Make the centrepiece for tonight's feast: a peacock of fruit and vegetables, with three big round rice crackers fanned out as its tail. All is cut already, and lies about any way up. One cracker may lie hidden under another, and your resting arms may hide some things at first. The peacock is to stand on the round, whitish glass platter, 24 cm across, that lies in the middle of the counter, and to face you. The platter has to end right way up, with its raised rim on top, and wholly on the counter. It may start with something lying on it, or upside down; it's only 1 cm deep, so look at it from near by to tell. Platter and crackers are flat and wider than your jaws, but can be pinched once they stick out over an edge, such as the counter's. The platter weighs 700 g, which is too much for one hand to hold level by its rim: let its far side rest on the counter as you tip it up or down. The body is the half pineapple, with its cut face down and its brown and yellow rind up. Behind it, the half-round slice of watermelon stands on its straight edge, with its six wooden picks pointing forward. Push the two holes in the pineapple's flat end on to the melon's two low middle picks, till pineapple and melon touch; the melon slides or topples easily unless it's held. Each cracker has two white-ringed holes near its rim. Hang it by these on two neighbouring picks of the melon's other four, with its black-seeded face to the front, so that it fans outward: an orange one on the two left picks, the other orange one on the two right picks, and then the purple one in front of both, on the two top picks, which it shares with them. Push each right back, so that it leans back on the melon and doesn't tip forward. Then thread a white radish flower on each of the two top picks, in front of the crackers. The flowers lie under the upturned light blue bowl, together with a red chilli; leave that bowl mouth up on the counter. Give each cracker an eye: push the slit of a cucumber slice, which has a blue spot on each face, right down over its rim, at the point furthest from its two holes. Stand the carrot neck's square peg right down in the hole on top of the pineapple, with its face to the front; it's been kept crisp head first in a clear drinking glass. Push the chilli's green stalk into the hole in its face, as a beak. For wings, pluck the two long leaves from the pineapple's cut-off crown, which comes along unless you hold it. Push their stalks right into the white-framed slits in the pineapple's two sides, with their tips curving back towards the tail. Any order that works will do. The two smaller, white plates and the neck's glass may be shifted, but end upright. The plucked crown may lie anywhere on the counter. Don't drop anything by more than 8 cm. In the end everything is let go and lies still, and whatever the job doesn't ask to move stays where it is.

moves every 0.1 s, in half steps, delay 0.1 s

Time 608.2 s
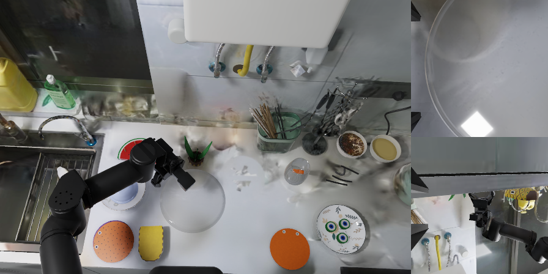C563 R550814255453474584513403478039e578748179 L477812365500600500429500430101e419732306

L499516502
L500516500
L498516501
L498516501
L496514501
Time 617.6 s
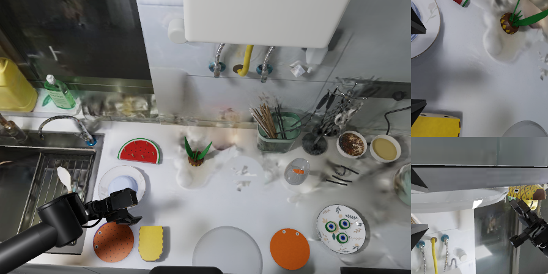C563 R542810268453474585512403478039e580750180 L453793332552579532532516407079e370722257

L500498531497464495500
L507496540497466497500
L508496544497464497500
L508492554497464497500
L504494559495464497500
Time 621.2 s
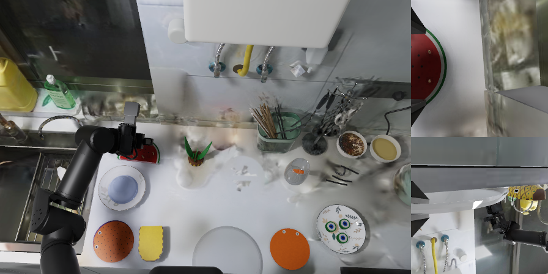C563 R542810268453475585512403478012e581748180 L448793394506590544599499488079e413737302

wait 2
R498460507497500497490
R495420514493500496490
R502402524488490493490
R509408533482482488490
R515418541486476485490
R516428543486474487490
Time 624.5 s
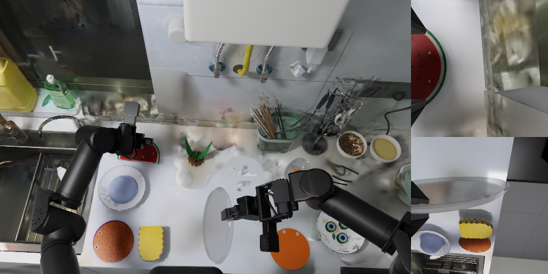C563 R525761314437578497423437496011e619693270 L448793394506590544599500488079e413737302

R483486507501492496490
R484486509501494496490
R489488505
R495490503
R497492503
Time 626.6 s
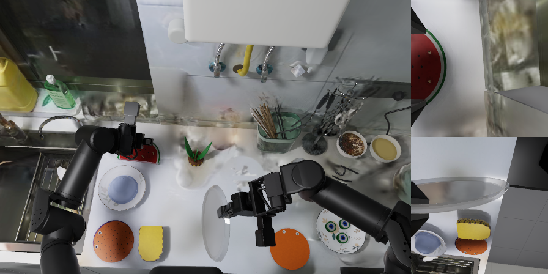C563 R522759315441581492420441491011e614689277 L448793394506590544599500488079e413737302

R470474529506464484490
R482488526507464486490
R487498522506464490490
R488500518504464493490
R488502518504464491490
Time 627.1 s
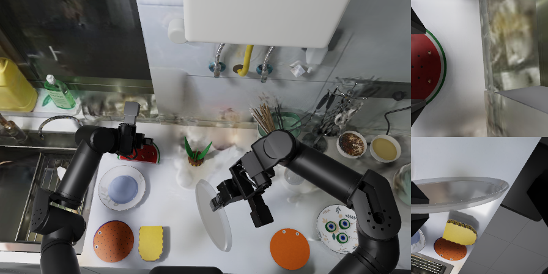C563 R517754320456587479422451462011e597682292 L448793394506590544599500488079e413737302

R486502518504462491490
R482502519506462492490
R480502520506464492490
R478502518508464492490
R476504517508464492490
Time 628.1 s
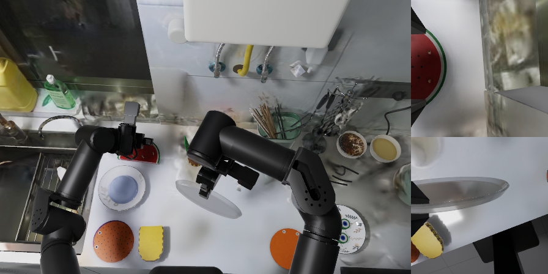C563 R509755329489595472460470414011e565681305 L448793394506590544599500488079e413737302

R488504516509460495490e471450485
R496506518511460495490e476446482
R504504524514462496490
R504506522512464499490
R501506518510462499490
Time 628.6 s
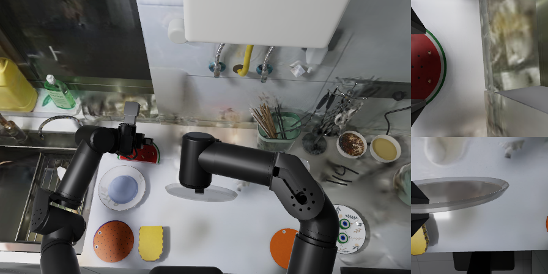C563 R506755332497597477490476403011e560673303 L448793394506590544599500488079e413737302

R501508520513462501490
R502508522513464503490
R501510520515466502490
R502512522518466504490
R503514520520466505490
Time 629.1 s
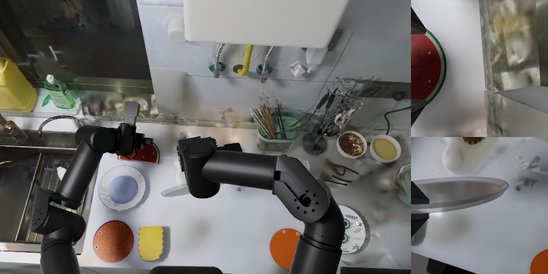C563 R504757336501599488527488405011e564671302 L448793394506590544599500488079e413737302

R507516517520466505490
R511526503525472508490e550512495
R516534491528476511490e562516492
R523542469527486515490
R528548457529494517490
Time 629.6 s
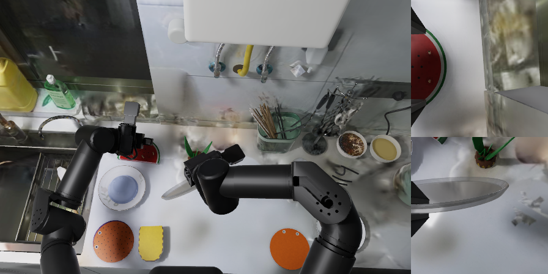C563 R506763337494599509550511414011e575672300 L448793394506590544599500488079e413737302

R524536467520496511490
R518536466520496511490
R520544468529500515490
R520540466520500511490
R515540465518496514490
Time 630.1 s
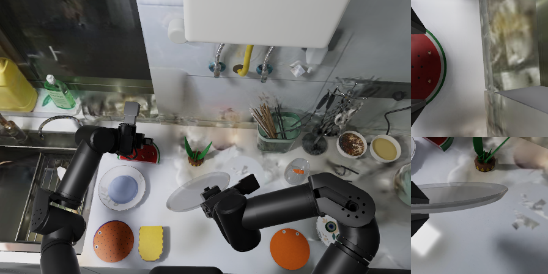C563 R512773328482593531548536420011e588680298 L448793394506590544599500488079e413737302

R519550464528498517490
R518542466518500512490
R514546467518498512490e518552499
R515554471528498517490e518568499
R516546469515498510490
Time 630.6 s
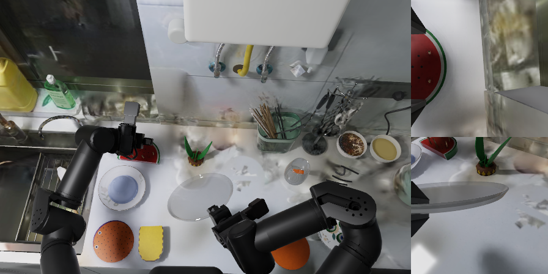C563 R516783322469581551542559431011e595694297 L448793394506590544599500488079e413737302

R514550469516500512490
R512556474530500519490
R513552470515500510490e501558498
R511550470513498509490e496546499
R507544486525498514490
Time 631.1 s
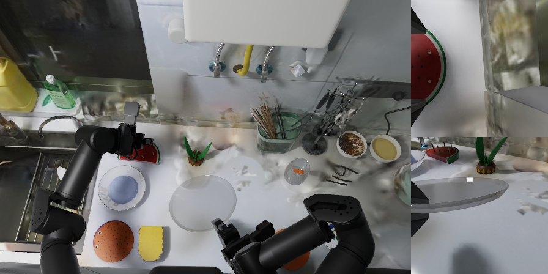C563 R520794316461566564534575444011e598710296 L448793394506590544599500488079e413737302

R509540481513500509490
R507538481510500508490
R503532489518498512490
R505536486517498510490
R501522489510498506490
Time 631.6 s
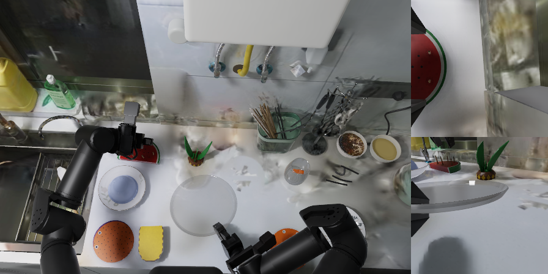C563 R521803314455550574526586457011e598722293 L448793394506590544599500488079e413737302

R499516490508500506490
R498516492510500508490
R498516492510498508490e491522498
R498514492510498506490e491518498
R498512492510498506490
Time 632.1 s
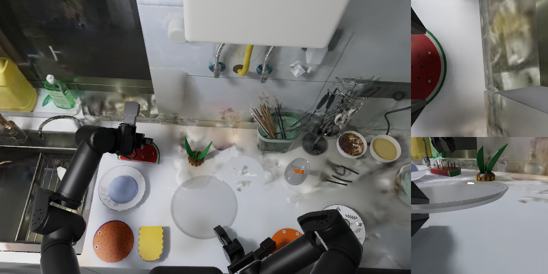C563 R522807313453542578522591464011e597728291 L448793394506590544599500488079e413737302

R498512492508498506490
R498510492508498506490
R497504495505498505490
R497500495
R497498495
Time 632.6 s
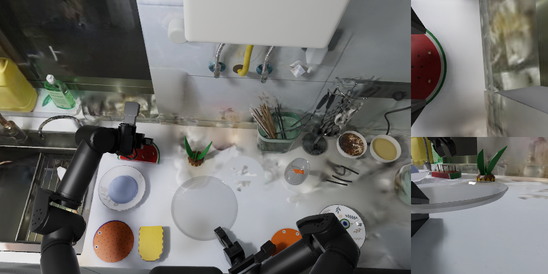C563 R522810313452537579519593468011e597732290 L448793394506590544599500488079e413737302

R495498495
R495498495
R495498495
R495496497
R495496497
R497496497
R497496497
R497496497
R497496497
R497496497
R496496499
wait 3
R496494501500500500514
R497488503500500500505
R498486507500500500519
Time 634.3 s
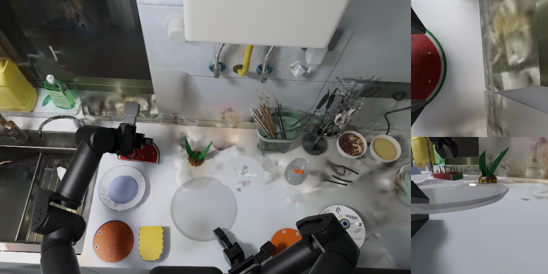C563 R521809312451536579518593469015e597732290 L448793394506590544599500488079e413737302

R500490506499500498514
R506500498492500494510
R511508489485500490500
R515510486482502486500
R516512483480502487500
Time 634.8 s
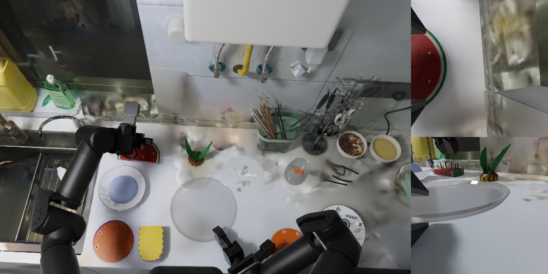C563 R522808311452544576523590463032e597729292 L448793394506590544599500488079e413737302

R514508482480500489500
R519510478480500487500
R522492475484500488500
R524474473489502491500
R520454474495502495500
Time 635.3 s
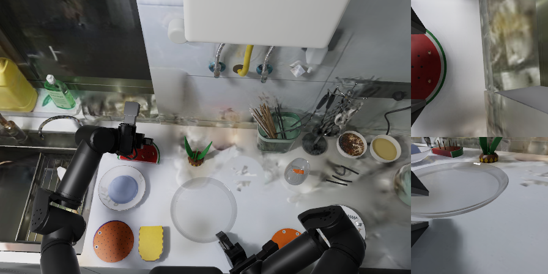C563 R525807306457558569531581450032e598723293 L448793394506590544599500488079e413737302

R517444477e516458498
R511468487e507468502
R506492498
R508506498
R508506498
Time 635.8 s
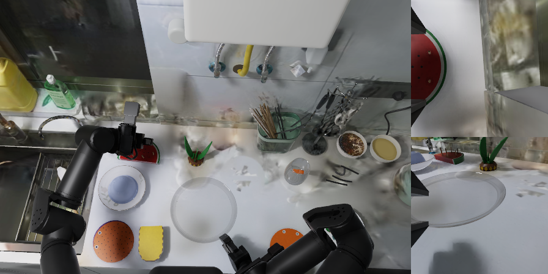C563 R527798303458559569531581450032e600718292 L448793394506590544599500488079e413737302

R507508496
R505508497
R505506497
R505506497
R505506497
R505506497
R505508497
R505508497
R505506497
R506504498
R506504498
R504506499
R503506497
R503506497
R504504499
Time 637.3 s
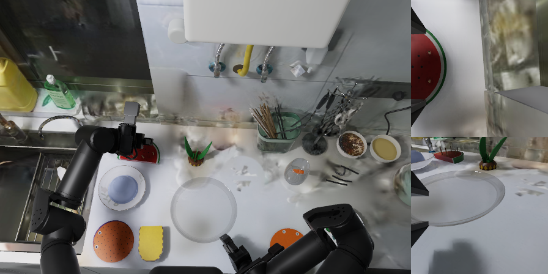C563 R527799303458560568531580449032e600718292 L448793394506590544599500488079e413737302

R504504499
R504504499
R523482508 L505502497497508503500
R540460518 L509502495493518504500
R548454524 L508500498493520506500
R550454526e514380482 L506498498493520506500
R553452527e507370473 L507502496493522506500
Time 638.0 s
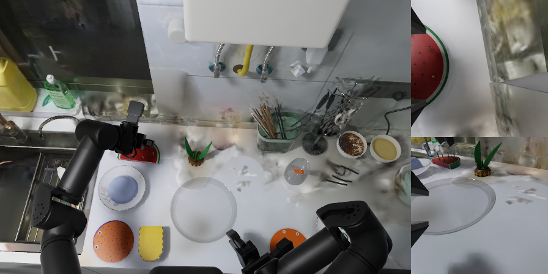C563 R533791305457560568531580449032e604701290 L450794393509592539597501476079e415733304

R551452528 L506500498493522506500
R551452528 L505502497493522506500
R553450527 L506500498494522508500
R553452527 L505502497494520508500e512460515
R550456526e472402452 L505500497493518506495e512462513
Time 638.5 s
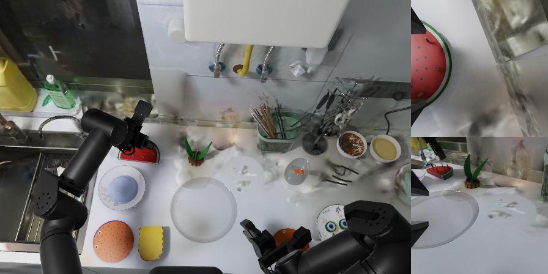C563 R543779311457560567531580448032e605673281 L453794392513594530590502456079e418725308

R546460525e468416457 L498502499494516508495
R541466522 L500502500496514507500
R534474518 L502500499497512505500
R528480513 L500500500499510502500
R521488509
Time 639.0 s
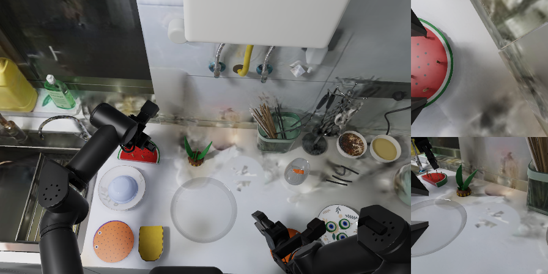C563 R551770315457560568531580449032e599656271 L454795391512596524583503445074e421719311

R514496505 L506502498495516503500
R507502502e488494508 L511502495489528507500
R506504500e486494510 L510502497492530510500
R504504501 L504504499492526508500
R504502501 L501504498493520506500
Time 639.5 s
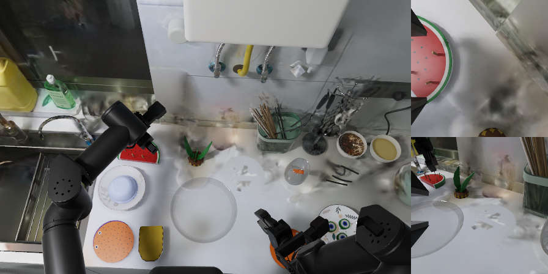C563 R553769316458560568532580449032e597653270 L457795390513598515571501429074e426715313

R504502501 L502502499496520507500
R504502501 L503502497494524508500
R504502501 L505502497493520506500
R504502501e488496508 L498502501497508503500
R504502501e488496508 L496500501
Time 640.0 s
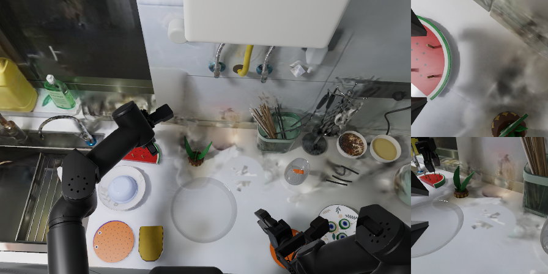C563 R553769316458560568531580449032e597653270 L459796389511599507557499418074e431713314

L498500501
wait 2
Re500500500
R502502499499502502500e502502499
R502504499497506503500e506502498
R506506500493510504500e507504496
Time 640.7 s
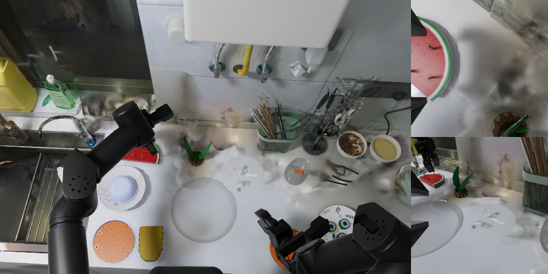C563 R554769316459560568530580448032e595653271 L459796389511599507557500418074e431713314

R502506499491510506500e509504495
R504506501494514508500e513506494
R504508499492516510500e515510494
R501510498489518511500e517510493
R501510498487520512500e518510491
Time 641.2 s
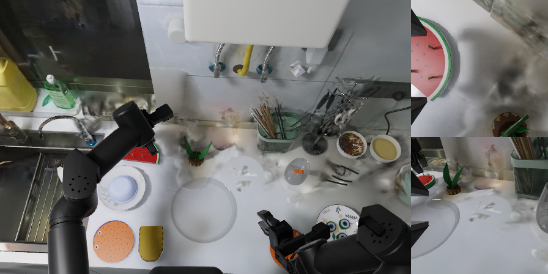C563 R555772316463563568518577438032e598654270 L459796389511599507557500418074e431713314

R498508499488522516500e520510490
R496508499486524518500e520512490
R493510496482524519500e522514488
R491508496483526521500e523514485
R487504499483528523500e525516485
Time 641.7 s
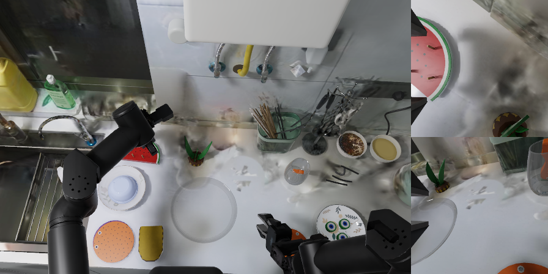C563 R555775314468568566491567426032e603658268 L459796389511599507557500418074e431713314

R481504499482528526500e525518485
R477500500481530530500e525520485
R475498500480532532500e526522483
R472494503480532534500e526524483
R467488507483532536500e526524483
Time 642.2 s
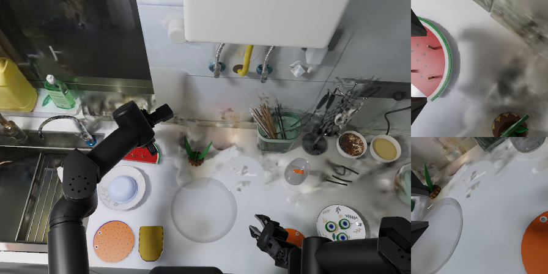C563 R550776313468572561454545423032e610663264 L459796389511599507557500418074e431713314

R466484511481532538500e526526483
R462480514482532540500e526528481
R464474520482534542500e526530481
R463468523481534546500e525532479
R467462530483534546500e525532479
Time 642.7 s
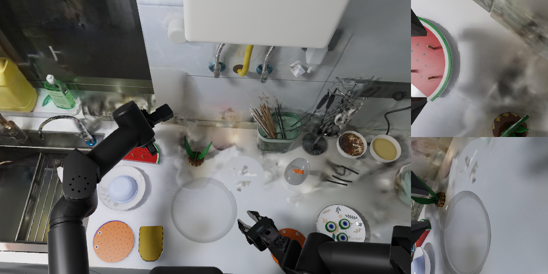C563 R541772316461571559421507439032e616670259 L459796389511599507557500418074e431713314

R470458535486536547500e523534479
R474454540486536549500e523536479
R480452543484536550500e521538480
R488448549486538549500e521538478
R495446551487538551500e519538478
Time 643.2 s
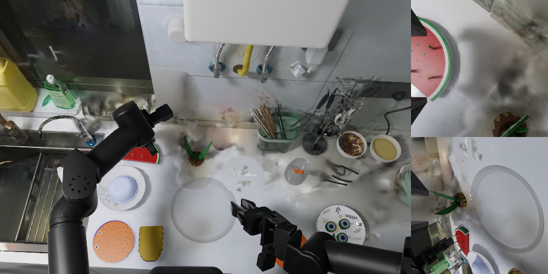C563 R535761326452561563412461471032e622679254 L459796389511599507557500418074e431713314

R503448551487538551500e518540476
R515450554488538549500e517540477
R522452552489538551500e515540477
R531456552489540551500e513542478
R538462550488540549500e513544478
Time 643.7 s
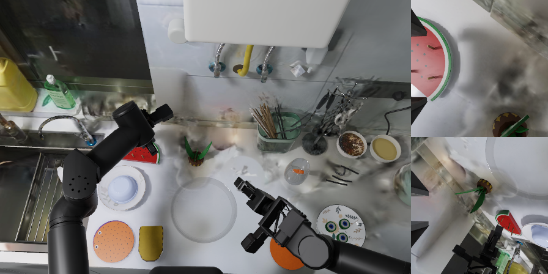C563 R538749339452547574437423508032e626689249 L459796389511599507557500418074e431713314

R543468544488538547500e511544478
R550476540485538545500e509542479
R553482535485538545500e507542479
R554490531487538543500e505544482
R554502523484538542500e504546482
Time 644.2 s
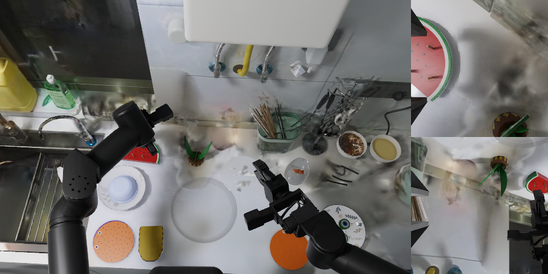C563 R549744348461540583478409534032e629699244 L459796389511599507557500418074e431713314

R550508517482536540500e502546483
R550520509480534541500e500540484
R545522504481532536500e499544482
R539526498481532536500e497546482
R531528494480528534500e496540485
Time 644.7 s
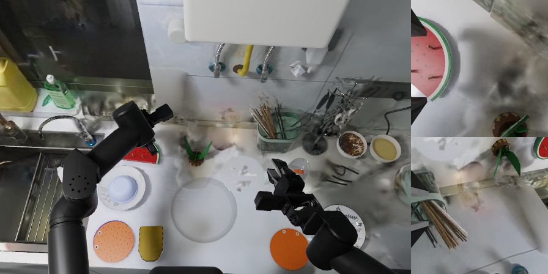C563 R564750351475545586529419551032e629711239 L459796389511599507557500418074e431713314

R526530489480526534500e496538485
R521532484480524532500e494538485
R513534478479522530500e492538486
R506534478479520529500e492536488
R500532475480516526500e491534490
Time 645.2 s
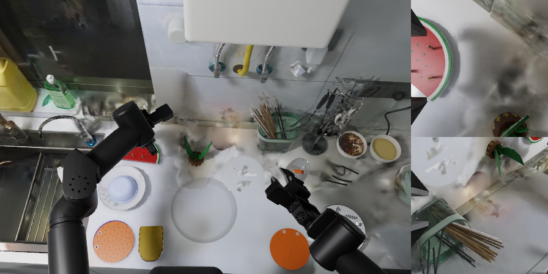C563 R569759346479556580562445555032e627721235 L459796389511599507557500418074e431713314

R495526474480514526500e491532490
R490524472480514524500e491530490
R489520474483512521500e492528492
R485516475485508521500e491526490
R484516473485508521500e491524490
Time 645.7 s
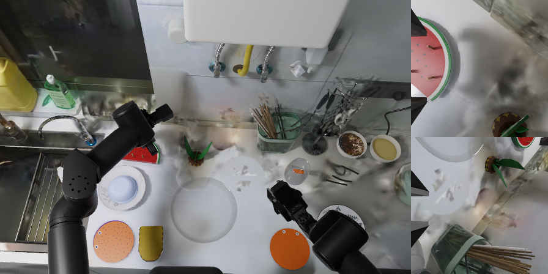C563 R566767338474565571578471555032e625728233 L459796389511599507557500418074e431713314

R483514474484506519500e492524492
R483512476486504516500e492522494
R485506481490504515500e492518494
R485504481491504513500e493516496
R487504483491502511500e493514496
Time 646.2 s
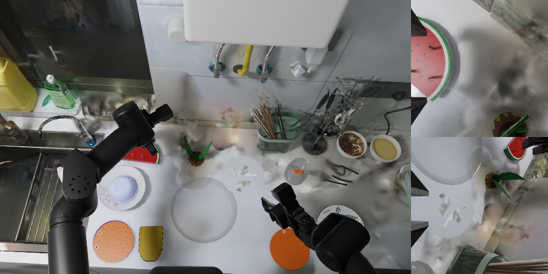C563 R561771331466570563583491554032e623733231 L459796389511599507557500418074e431713314

R488502487492502508500e495512497
R490498492496502507500e495510497
R492498494e497508497
R495500495499500502500e497504497
R497500497e499502498
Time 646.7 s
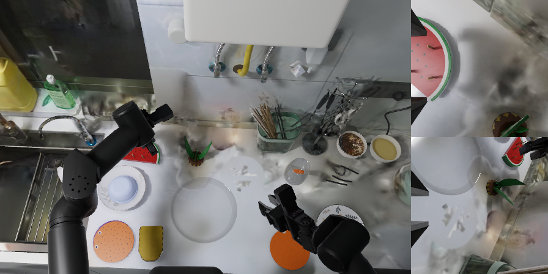C563 R559771328463571560584499554032e622736230 L459796389511599507557500418074e431714314

hold
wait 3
L500518506
L501532510
L502538508
L502528506
